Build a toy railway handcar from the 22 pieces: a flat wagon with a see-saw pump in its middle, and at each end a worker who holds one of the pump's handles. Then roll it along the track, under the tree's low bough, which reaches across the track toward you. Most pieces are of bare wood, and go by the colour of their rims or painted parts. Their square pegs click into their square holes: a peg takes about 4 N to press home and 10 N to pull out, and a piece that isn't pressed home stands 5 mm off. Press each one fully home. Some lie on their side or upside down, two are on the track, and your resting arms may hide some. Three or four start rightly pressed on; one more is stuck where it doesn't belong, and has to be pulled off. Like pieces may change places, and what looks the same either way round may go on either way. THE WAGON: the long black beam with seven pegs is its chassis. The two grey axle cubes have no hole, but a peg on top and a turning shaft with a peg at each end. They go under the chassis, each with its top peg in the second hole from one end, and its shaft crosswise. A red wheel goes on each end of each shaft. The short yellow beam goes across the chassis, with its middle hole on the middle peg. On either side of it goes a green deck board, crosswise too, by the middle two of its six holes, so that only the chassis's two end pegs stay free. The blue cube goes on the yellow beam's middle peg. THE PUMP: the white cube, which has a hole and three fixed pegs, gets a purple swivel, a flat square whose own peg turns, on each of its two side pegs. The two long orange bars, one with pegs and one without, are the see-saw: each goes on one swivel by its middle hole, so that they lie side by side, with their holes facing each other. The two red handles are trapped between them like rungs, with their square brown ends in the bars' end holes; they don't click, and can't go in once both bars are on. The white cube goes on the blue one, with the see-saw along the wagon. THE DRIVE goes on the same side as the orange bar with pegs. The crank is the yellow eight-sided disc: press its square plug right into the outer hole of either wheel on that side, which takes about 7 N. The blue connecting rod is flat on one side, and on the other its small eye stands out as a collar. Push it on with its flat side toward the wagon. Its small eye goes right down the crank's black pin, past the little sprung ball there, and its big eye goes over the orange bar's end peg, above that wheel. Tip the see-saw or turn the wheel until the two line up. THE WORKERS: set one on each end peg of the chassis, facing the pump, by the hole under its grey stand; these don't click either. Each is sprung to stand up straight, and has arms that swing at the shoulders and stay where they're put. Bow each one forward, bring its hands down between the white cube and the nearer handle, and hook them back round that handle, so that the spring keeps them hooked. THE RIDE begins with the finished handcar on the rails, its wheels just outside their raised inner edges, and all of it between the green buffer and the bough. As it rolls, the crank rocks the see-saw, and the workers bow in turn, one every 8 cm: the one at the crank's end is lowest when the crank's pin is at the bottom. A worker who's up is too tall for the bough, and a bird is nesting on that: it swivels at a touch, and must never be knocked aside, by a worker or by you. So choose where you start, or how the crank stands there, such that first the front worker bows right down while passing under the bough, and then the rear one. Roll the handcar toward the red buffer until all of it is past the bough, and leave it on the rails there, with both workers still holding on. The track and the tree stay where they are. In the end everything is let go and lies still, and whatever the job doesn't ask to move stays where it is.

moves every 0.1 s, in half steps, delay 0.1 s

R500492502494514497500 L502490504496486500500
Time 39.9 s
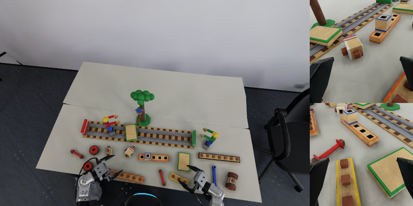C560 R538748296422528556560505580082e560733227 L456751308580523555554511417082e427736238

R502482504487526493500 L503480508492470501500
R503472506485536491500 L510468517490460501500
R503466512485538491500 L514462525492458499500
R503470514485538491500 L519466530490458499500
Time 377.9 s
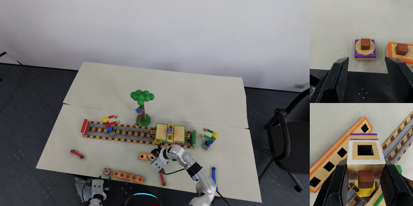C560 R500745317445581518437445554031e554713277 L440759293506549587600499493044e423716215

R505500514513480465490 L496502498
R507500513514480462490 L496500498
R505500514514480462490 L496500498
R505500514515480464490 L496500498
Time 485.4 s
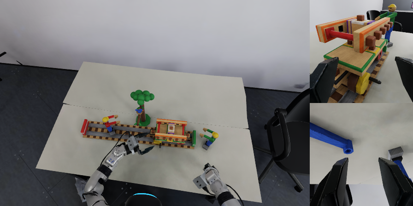C560 R573753302526587541437484576036e572691246 L498736334592500540540499408070e435728276

R520510500489502485500
R518512502490502485500
R518514502490502485500
R518514502490502485500
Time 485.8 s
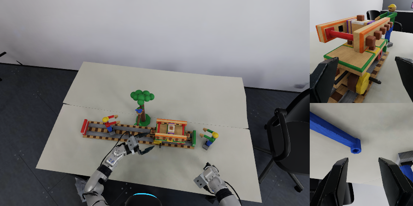C560 R575755302533588535437494577036e572694249 L498736334592500540540499408070e435728276

R516512502491502487500
R514506501495502490500
R510502501
R506500501
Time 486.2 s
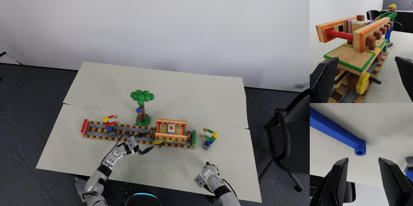C560 R576756302538587531437499578036e572695251 L498736334592500540540499408070e435728276

R506502501
R504502502
R504500502
R504502502
R504502502
R504502502
R504502502
R504502502
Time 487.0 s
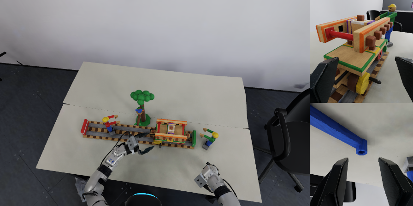C560 R577756302539587531437500578036e572695251 L498736334592500540540499408070e435728276

hold
hold
hold
hold
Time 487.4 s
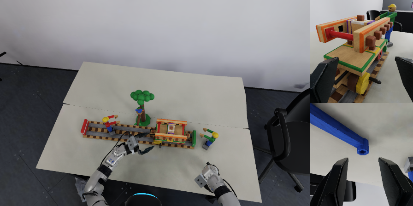C560 R577756302539587531437501578036e572696251 L498736334592500540540499408070e435728276

R507508507502498502500
R511514511502496504500
R513514509
R510516503
R508518503
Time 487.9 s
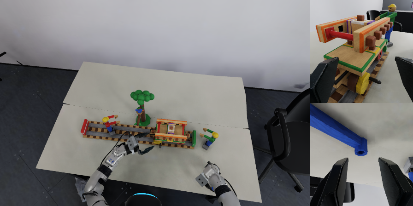C560 R579758304537587533436498577036e571697252 L498736334592500540540499408070e435728276

R508518503
R508516503
R508516503
R508516501
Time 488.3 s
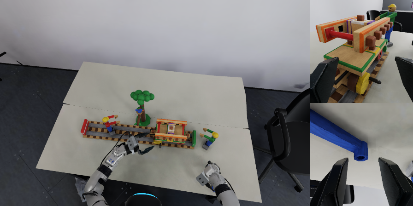C560 R580761305537587533436498577036e571698253 L498736334592500540540499408070e435728276

R508514499
R506508497
R502504498
hold
